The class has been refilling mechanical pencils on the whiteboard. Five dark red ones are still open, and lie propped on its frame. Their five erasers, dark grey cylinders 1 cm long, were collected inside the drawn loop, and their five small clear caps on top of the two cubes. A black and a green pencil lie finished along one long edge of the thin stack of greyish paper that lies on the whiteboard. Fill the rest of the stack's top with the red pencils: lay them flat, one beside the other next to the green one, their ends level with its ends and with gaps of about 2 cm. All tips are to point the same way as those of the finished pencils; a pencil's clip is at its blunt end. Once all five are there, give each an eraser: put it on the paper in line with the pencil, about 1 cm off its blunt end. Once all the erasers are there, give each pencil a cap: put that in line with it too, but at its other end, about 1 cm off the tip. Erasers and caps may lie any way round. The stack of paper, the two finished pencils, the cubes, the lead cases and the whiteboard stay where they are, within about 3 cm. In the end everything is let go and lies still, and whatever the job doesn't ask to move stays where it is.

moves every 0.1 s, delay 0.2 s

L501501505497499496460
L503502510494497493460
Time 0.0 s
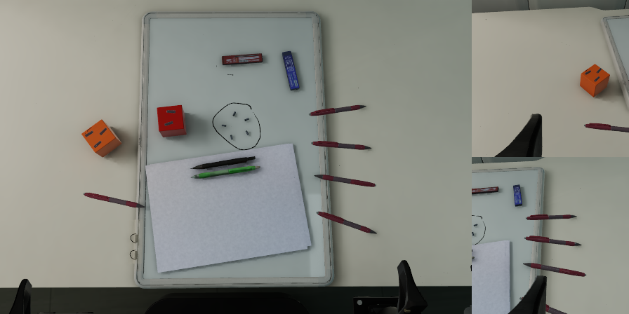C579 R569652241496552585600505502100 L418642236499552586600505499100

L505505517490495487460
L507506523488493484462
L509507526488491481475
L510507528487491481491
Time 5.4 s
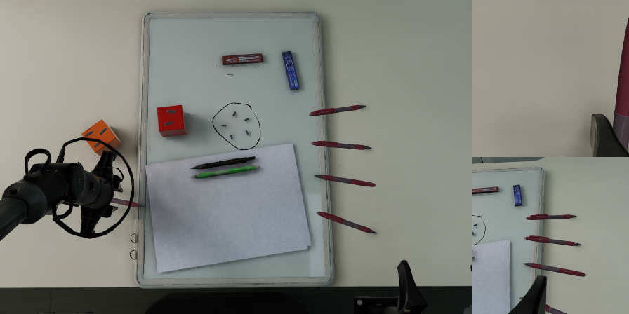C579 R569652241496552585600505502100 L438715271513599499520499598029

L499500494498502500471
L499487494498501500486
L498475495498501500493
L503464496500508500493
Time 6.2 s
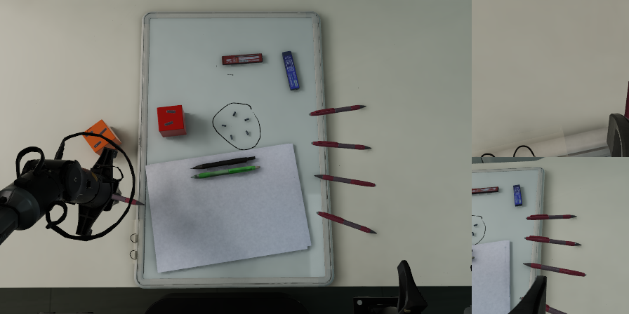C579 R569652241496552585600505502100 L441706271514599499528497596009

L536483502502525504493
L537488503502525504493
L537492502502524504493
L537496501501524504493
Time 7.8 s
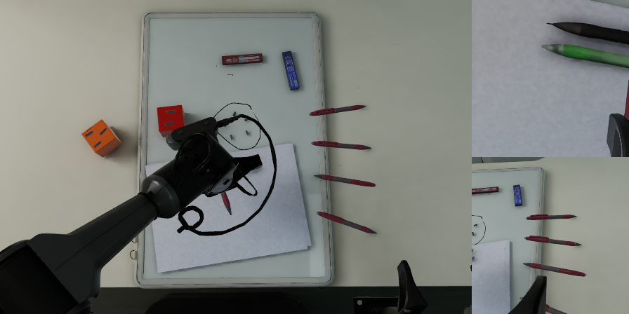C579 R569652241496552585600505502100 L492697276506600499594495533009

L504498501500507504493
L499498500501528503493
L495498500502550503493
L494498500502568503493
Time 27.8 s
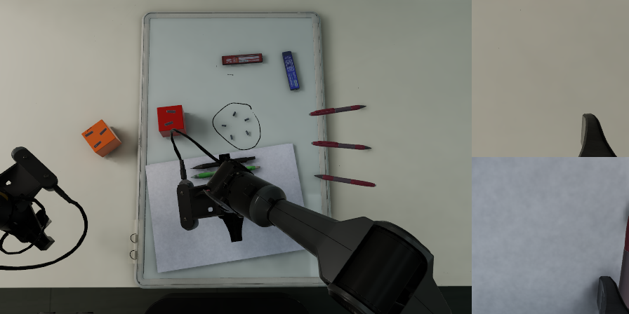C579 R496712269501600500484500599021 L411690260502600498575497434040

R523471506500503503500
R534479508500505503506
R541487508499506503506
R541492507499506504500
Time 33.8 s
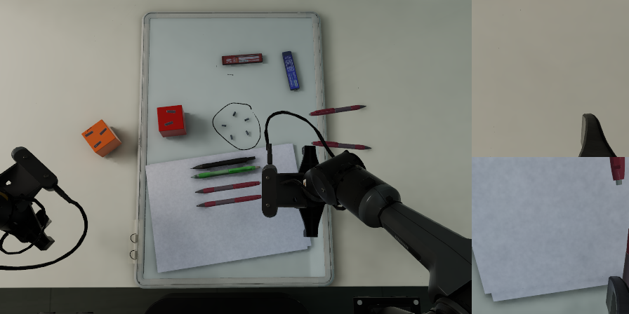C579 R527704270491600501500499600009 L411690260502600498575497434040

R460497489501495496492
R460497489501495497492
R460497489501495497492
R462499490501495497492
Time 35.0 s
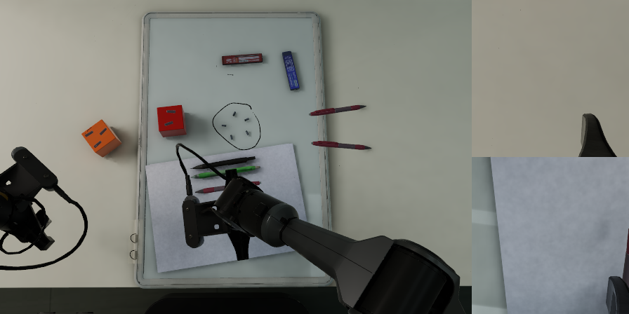C579 R499708260500600498486501599009 L411690260502600498575497434040

R495504504
R495505505503499501492
R495505505503499501492
R496503504
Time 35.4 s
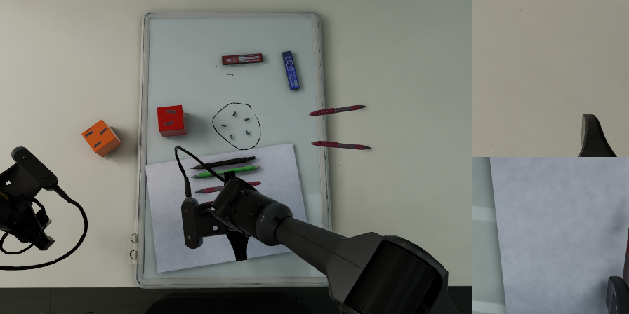C579 R498711260501600497485503599009 L411690260502600498575497434040

R497500503
R497498503
R497498503
R497499503
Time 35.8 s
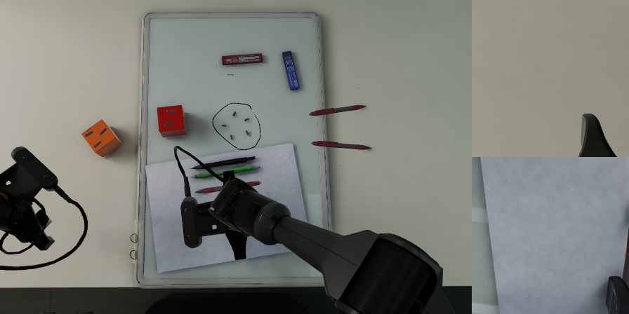C579 R498712260501600498485502599009 L411690260502600498575497434040

R497498503
R497498502
R497499502
R498499502
R498499502
R498499501
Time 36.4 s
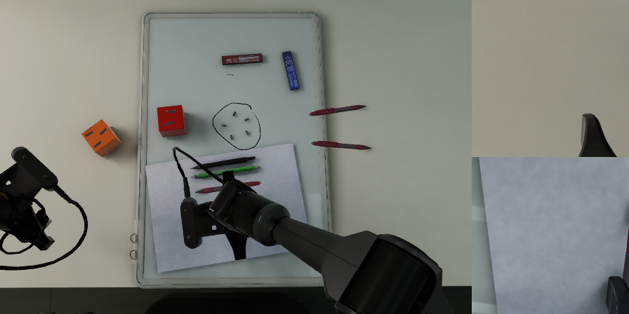C579 R498712261501600499484501599009 L411690260502600498575497434040

hold
hold
hold
hold
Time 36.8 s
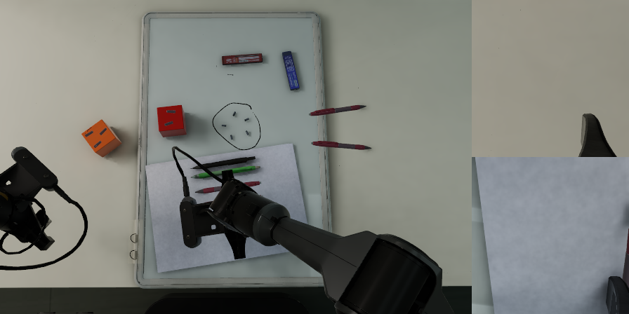C579 R497712261500600500484500599009 L411690260502600498575497434040

R500498500500500500514
R500496500500500500514
R500485500500501500511
R501474500499502500500
R511470506499509501500
R522470512499516502500
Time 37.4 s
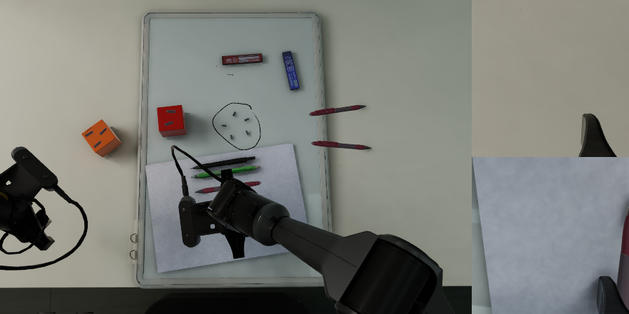C579 R497711262500600501485499599021 L411690260502600498575497434040

R532479518499522503506
R540488519497524502506
R542495518496524502500
R541497518497524503500
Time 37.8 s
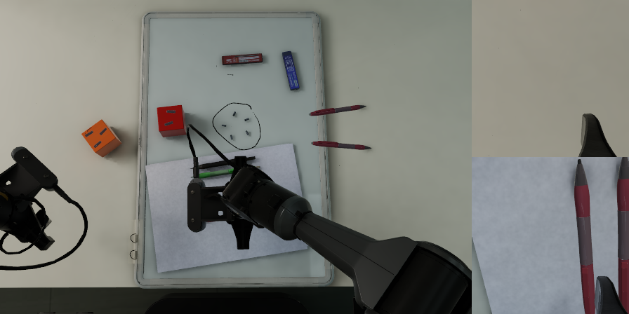C579 R502702267497600502500498600025 L411690260502600498575497434040

R540498518497524504500
R538498520498524504500
R537498520498524504500
R537498520497525504500
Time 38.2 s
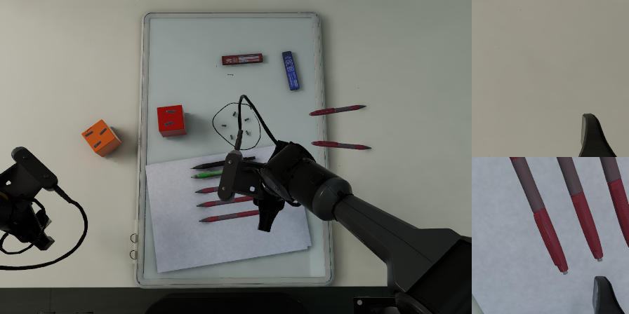C579 R515702274495600500525501597026 L411690260502600498575497434040

R537498520497525505500
R537499520497524505500
R537499520497524505500
R537498519497524505500
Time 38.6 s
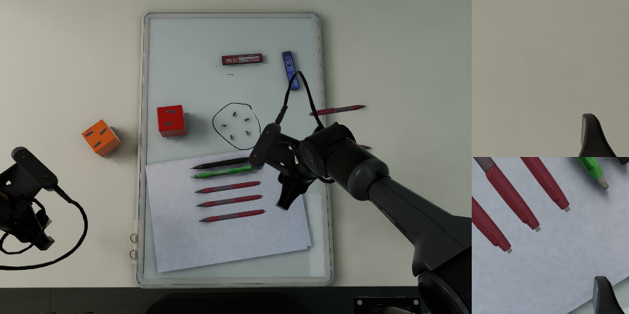C579 R527702282492600500550504587026 L411690260502600498575497434040

R536498520497524505500
R535498521497524505500
R534498522496523505500
R531499519496521504500
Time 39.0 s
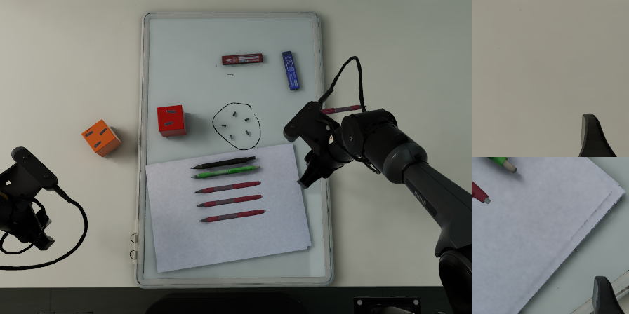C579 R539702289488599501570508571026 L411690260502600498575497434040

R523500512496516503500
R519500508495514503500
R516501506495512503500
R514501505495511503500
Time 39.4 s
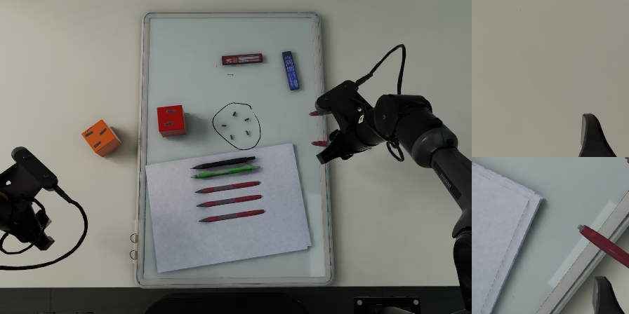C579 R549701296485599503583511555026 L411690260502600498575497434040

R512500504496510503500
R507500500493530503500
R503500498489550504500
R500500497486566504500
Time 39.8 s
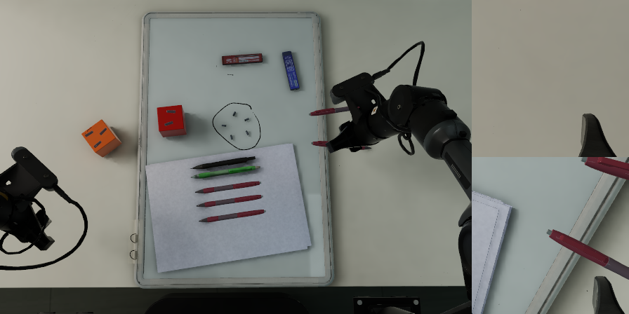C579 R553701299483599503589514543026 L411690260502600498575497434040

R500500496485571504500
R500500495485573504500
R500501494485573504500
R500501493485573504500
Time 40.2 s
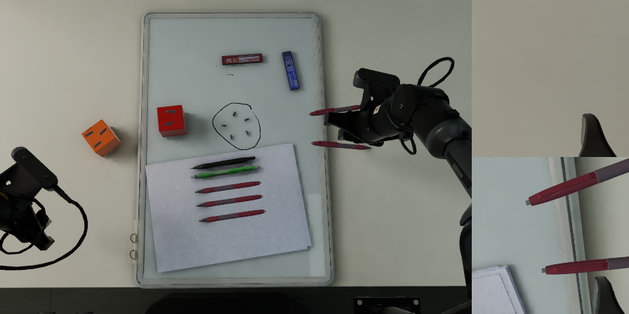C579 R553701300482598503595518476026 L411690260502600498575497434040

R500500493485573503500
R500500493485572503500
R499499493485572503500
R500502494489548502500
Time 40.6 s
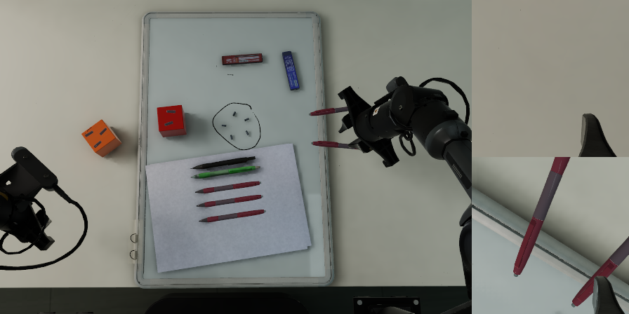C579 R553702300481598503546511412026 L411690260502600498575497434040

R500505494494525501500
R501507494497507500500
R500510494
R500512493
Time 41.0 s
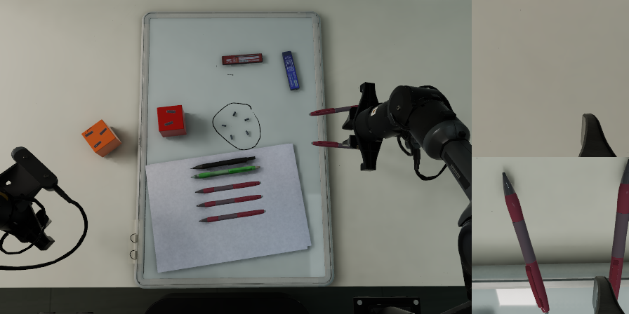C579 R553702300481598503496503400026 L411690260502600498575497434040

R500511493
R500509493
R500506493
R500505493
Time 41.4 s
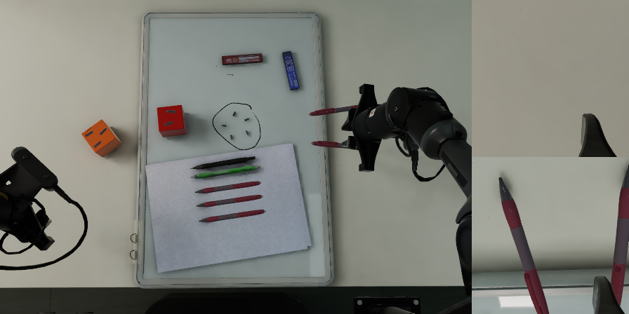C579 R553704300481598503495502400026 L411690260502600498575497434040

R499504493
R500504492
R500504494
R499502496
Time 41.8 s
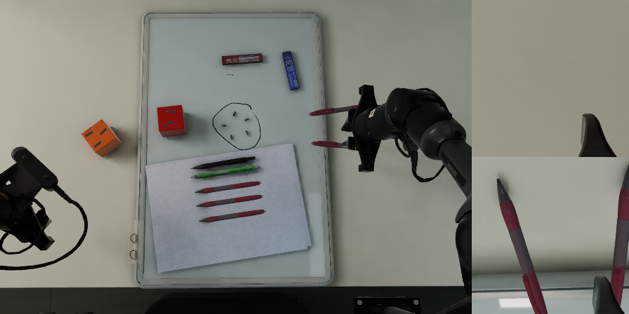C579 R554704300482598503495502400026 L411690260502600498575497434040

hold
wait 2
R501511500
R501522501
R502526501
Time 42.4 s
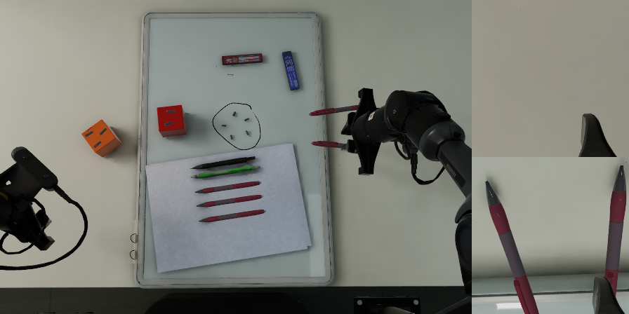C579 R554705299482598501495500400026 L411690260502600498575497434040

R502524501
R502517502
R501512502
R501507502
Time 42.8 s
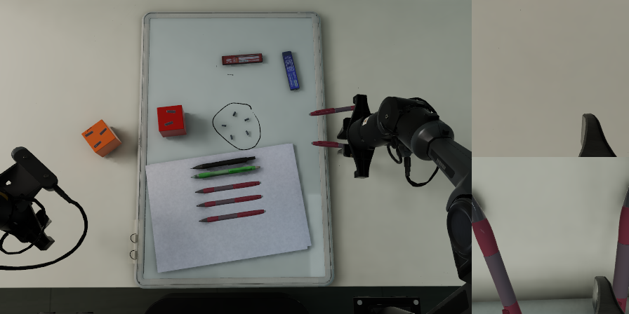C579 R553713298482598500497500400026 L411690260502600498575497434040

R502505502
R502501501500502501473
R502498501500502501473
R502487501500502500487
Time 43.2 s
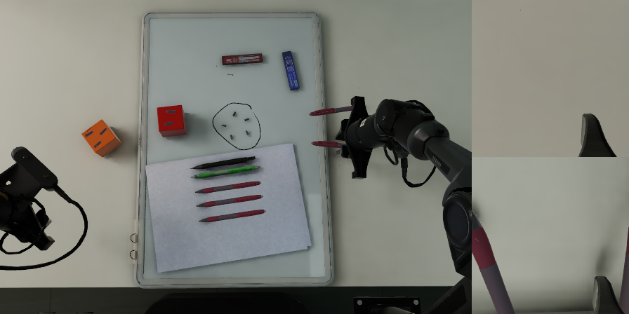C579 R553716298482598501497500400020 L411690260502600498575497434040

R502476501500502500491
R495468497501495499492
R488464491502488498492
R479471485504482497492
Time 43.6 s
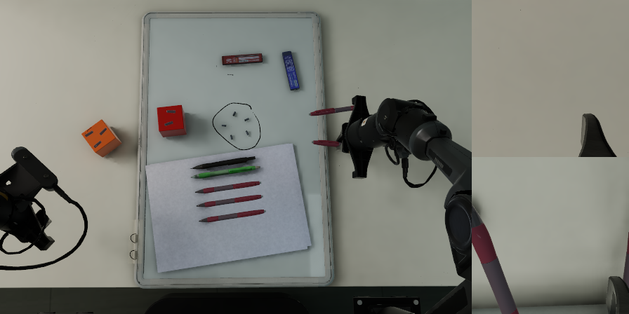C579 R553713298481598501496500400009 L411690260502600498575497434040

R473479479504479496492
R471489474503478496492
R471493474503478496492
R471494475504479496492
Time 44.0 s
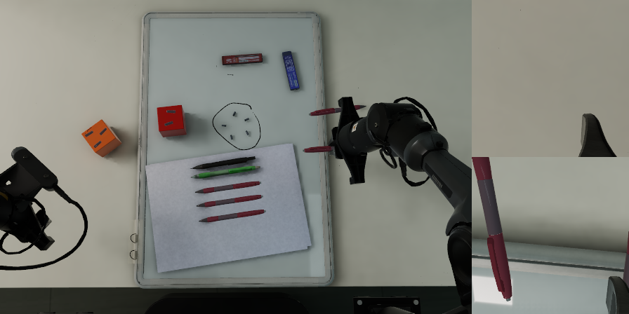C579 R547706294483599501511503401009 L411690260502600498575497434040

R470494476505479497492
R469494478505479497492
R469495479505478497492
R469495479505478497492
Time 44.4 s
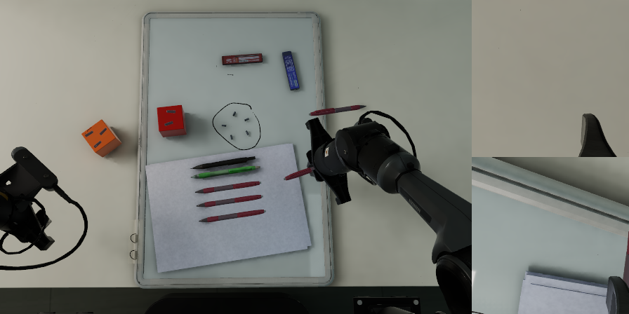C579 R535705283487599498537503407009 L411690260502600498575497434040

R469495478505478497492
R469495478504479497492
R469495478504479497492
R469495478504479497492
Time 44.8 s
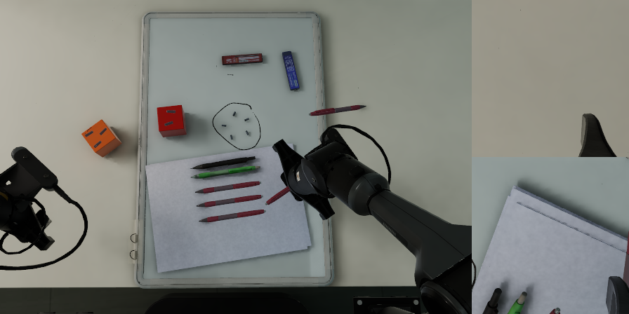C579 R525705275491600498559503419009 L411690260502600498575497434040

R469495478503479497492
R468496479503480497492
R467496479502480497492
R468497478502480497492
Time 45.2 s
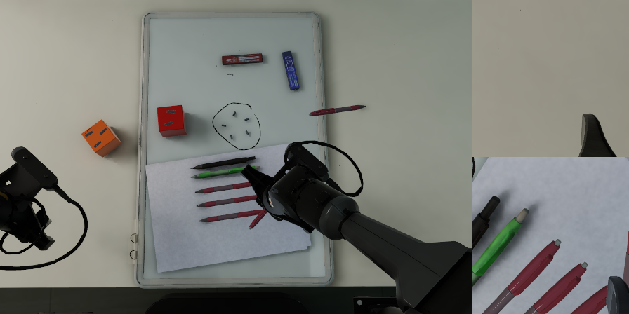C579 R514704266494600499577504436009 L411690260502600498575497434040

R469497478501479496492
R479497486501485497492
R481497488501486497492
R482498489501487498492
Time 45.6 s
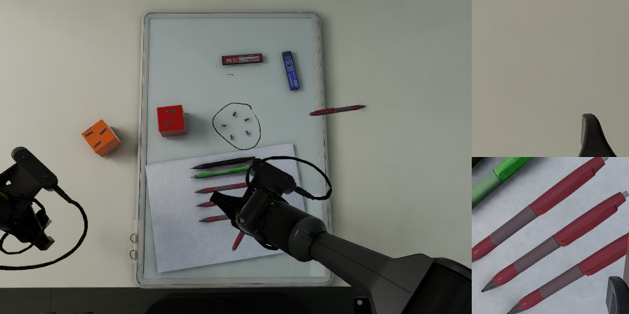C579 R504704258497600499589502455009 L411690260502600498575497434040

R485497492501489498492
R491497497501470498492
R497497501502450498492
R499497503502434499492
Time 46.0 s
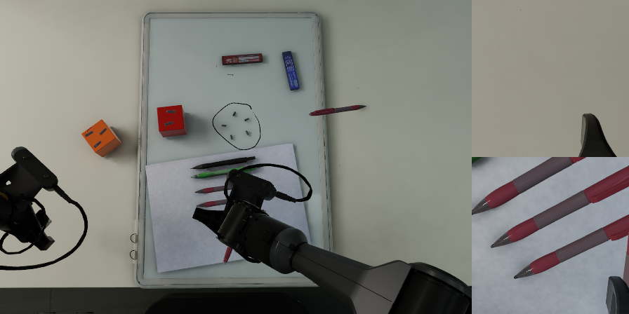C579 R498704254499600499595501469009 L411690260502600498575497434040

R499497504502428499492
R499497504502427499492
R498497504502427499492
R498497505502427500492
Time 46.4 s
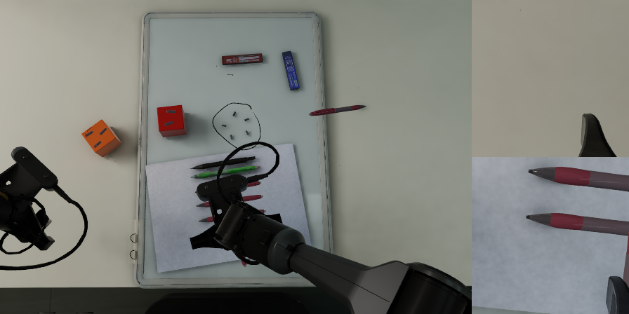C579 R498704253500600499596500527009 L411690260502600498575497434040

R498497505501427500492
R498497505501428499492
R498496505501428499492
R498503504501452500492
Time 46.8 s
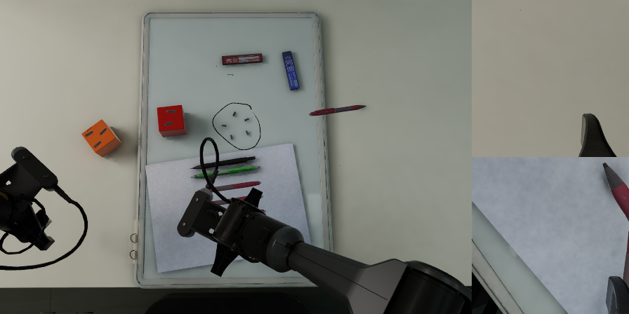C579 R499705253501600500535500594009 L411690260502600498575497434040

R498508504500475500492
R498512503500493501492
R498508503
R497507503
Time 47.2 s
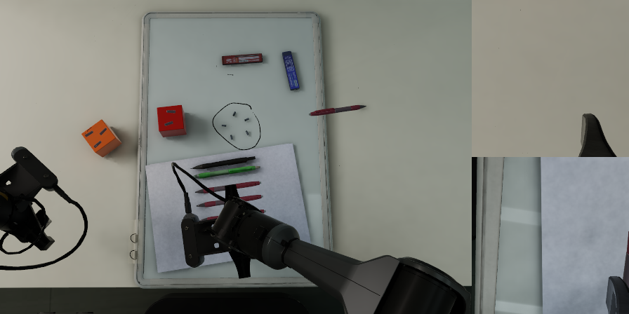C579 R499706253502600500483501599009 L411690260502600498575497434040

R498507503
R499509502
R499509502
R499509501
